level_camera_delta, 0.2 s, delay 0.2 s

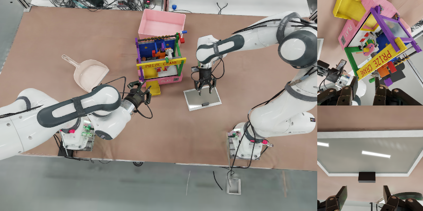R 312 1018 431, 13 70 -70, 98 3 22, 64. L -57 785 380, 42 42 80, -69 -43 58, 30. Camera 1090, 1 95 32, 100 -1 0

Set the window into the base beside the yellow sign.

R501508490502499497499 L493511499500501504501
